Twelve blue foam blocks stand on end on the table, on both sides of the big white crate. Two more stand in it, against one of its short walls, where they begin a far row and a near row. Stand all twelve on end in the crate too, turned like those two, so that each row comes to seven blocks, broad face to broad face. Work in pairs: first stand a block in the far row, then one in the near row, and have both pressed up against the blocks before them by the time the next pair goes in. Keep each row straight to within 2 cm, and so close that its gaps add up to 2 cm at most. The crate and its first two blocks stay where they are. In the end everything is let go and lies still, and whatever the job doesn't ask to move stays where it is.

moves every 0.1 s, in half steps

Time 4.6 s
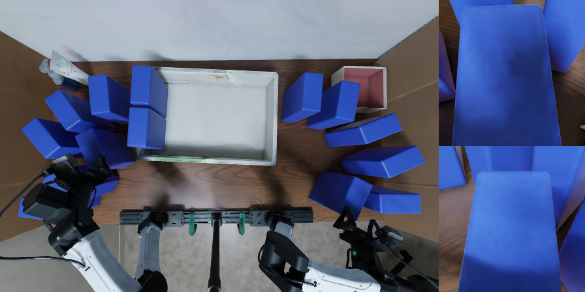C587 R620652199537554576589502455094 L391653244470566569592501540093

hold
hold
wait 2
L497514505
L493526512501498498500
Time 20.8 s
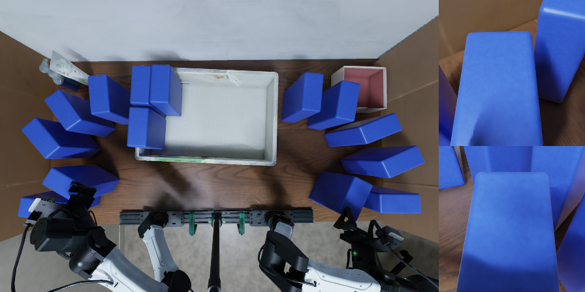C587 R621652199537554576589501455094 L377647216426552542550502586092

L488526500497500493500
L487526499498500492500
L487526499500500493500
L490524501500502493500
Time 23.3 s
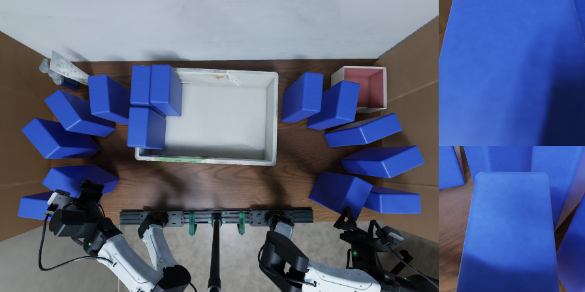C587 R621652199537554576589501455094 L371668216427555541549501587092

L503526499
L503512499501500503488
L503504499501500503488
L503498499499500502493
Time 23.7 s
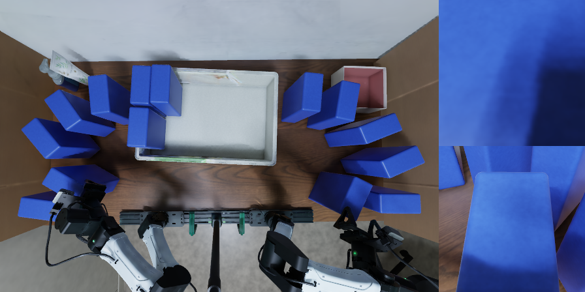C587 R621652199537554576589501455094 L371671215427555541550501587081

L503494499
L502494501
L502494501
L500490500500500500475
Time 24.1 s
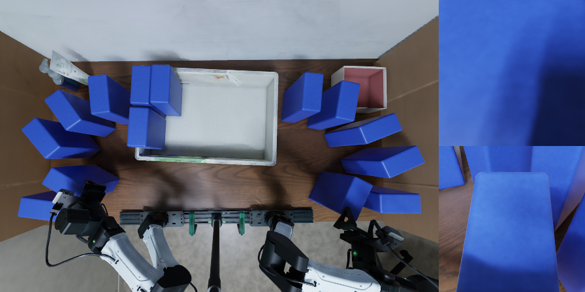C587 R621652199537554576589501455094 L371670215427555541550501587075

L500484500500500500475
L500478500500500500487
L499476502502500501489
L498460503502500501489
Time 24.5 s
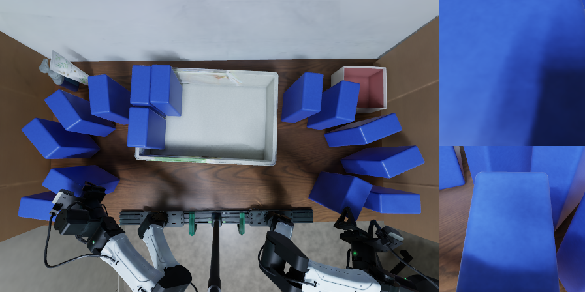C587 R621652199537554576589501455094 L372670215428556541550501587067

L498446503503500502489
L505410510506502506490
L510376518507504511490
L520340529513510517490
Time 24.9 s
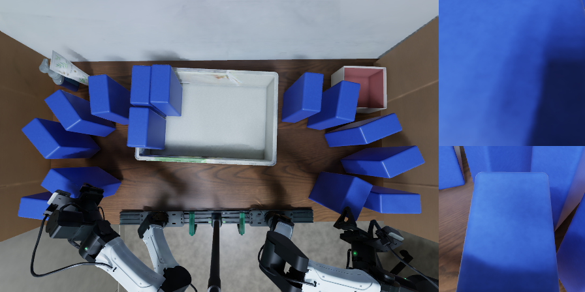C587 R621652199537554576589501455094 L375662215431560541552502585067

L531324534517512522490
L544326535519514522490
L554332534518516521490
L560340533519518519490
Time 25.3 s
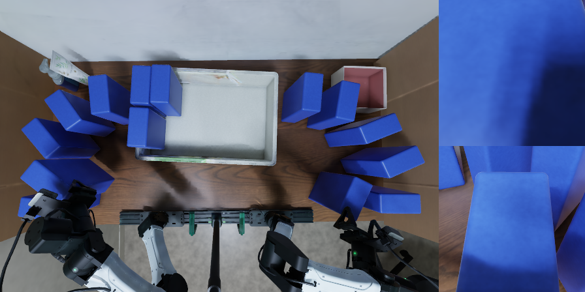C587 R621652199537554576589501455094 L384640222433553552562503578067

L564344533520518517490
L570354535519522515490
L576358534519524515490
L574376533519524512490
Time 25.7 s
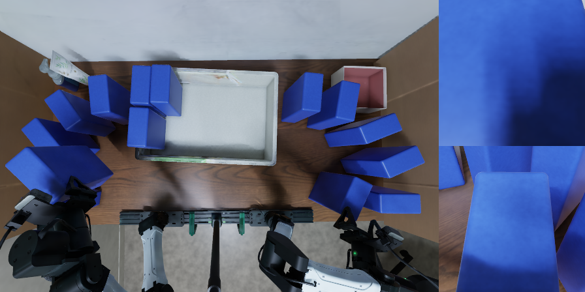C587 R621652199537554576589501455094 L396621228439546565574503567067

L571388531518524509490
L562404525515520507490
L559414523514518504490
L559424523512518503490
